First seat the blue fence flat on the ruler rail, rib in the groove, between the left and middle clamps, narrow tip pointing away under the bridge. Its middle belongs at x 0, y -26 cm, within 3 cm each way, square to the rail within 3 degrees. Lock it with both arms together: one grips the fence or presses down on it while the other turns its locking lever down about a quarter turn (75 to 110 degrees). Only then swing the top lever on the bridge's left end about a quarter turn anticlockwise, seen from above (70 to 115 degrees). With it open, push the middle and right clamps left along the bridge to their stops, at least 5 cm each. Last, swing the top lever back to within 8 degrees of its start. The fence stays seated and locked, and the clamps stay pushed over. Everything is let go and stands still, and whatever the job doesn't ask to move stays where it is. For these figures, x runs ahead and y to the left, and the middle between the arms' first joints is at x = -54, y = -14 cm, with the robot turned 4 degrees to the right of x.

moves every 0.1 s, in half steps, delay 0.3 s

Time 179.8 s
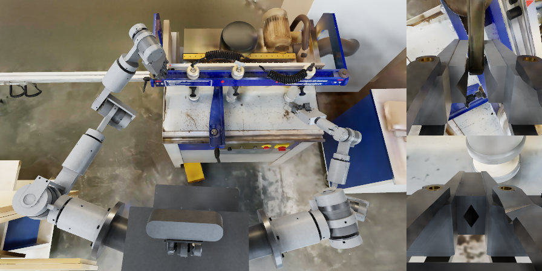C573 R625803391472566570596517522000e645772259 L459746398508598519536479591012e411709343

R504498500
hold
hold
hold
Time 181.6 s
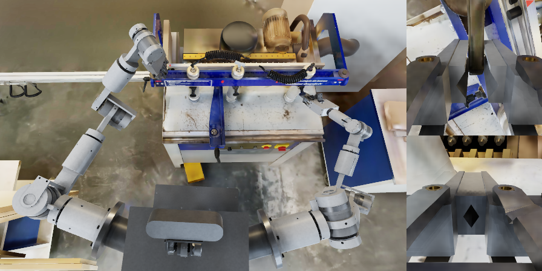C573 R636798403473562574596517521000e648768268 L459746398508598519536479591012e411709343

R485498515
R480500511
R478500505
R478500501
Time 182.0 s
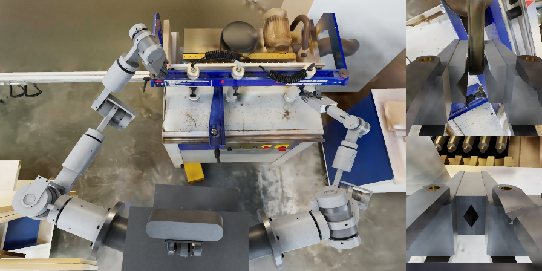C573 R634798408473562574596516521000e646768273 L459746398508598519536479591012e411709343

R476500499
R476498499
R476500499
R476500501
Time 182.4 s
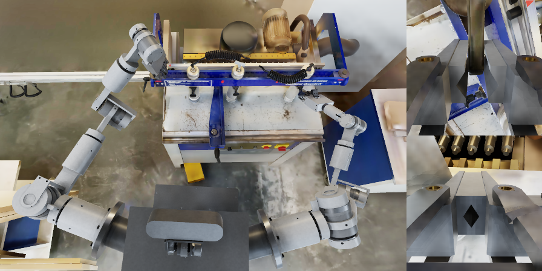C573 R631798409474562574597515521000e645768274 L459746398508598519536479591012e411709343

R476500501
R476500499
R476500499
R476500499
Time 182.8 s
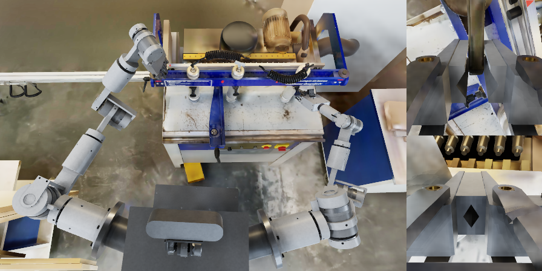C573 R626798409474562574597515521000e642770274 L459746398508598519536479591012e411709343

R478500499
R480498499
R482500499
R482500499
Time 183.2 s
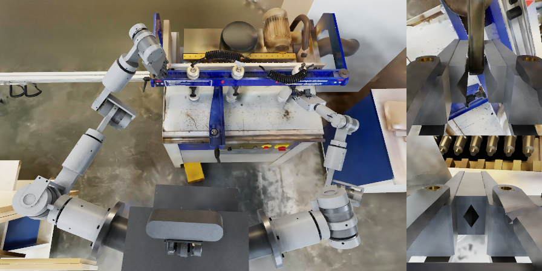C573 R622798409474562574597515521000e640771274 L459746398508598519536479591012e411709343

R484500499
R484500499
R488500501
R494500500
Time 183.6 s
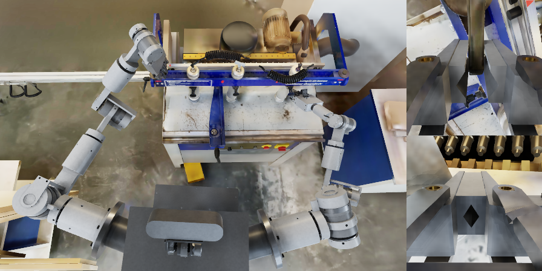C573 R618798409474562574597515521000e639771274 L459746398508598519536479591012e411709343

R504498494
R511498487
R513498483
R515498483
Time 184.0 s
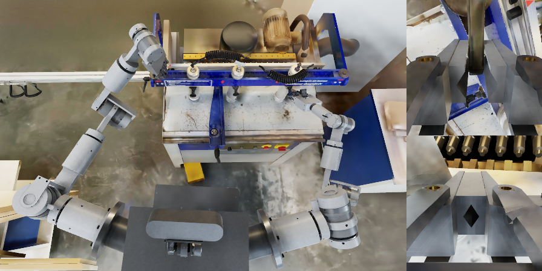C573 R618798409475562574597514521000e638772274 L459746398508598519536479591012e411709343

R513500479
R509500478
R507502478
R505502478
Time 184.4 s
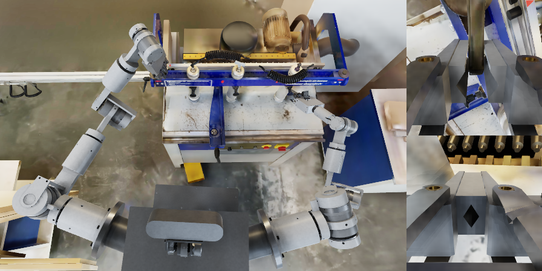C573 R619798406474562574596516521000e640772271 L459746398508598519536479591012e411709343

R503502476
R501502476
R501502486
R501502488
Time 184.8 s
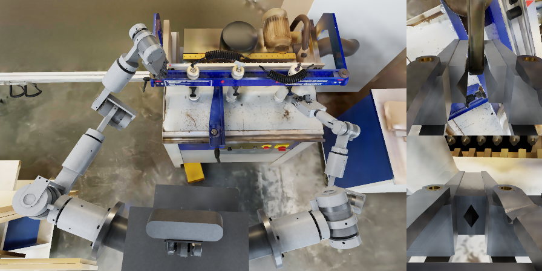C573 R621798401474562574596515521000e642772267 L459746398508598519536479591012e411709343

R501500484
R501502486
R501500486
R501498486
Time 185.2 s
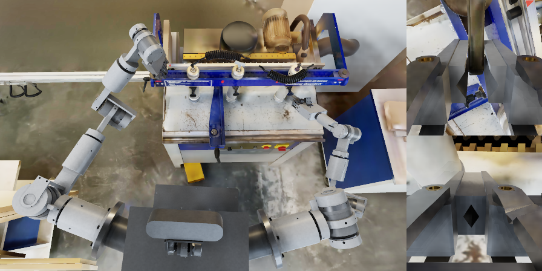C573 R621798397474562574596515522000e643773263 L459746398508598519536479591012e411709343

R501500488
R502500490
R501494486
R503488482
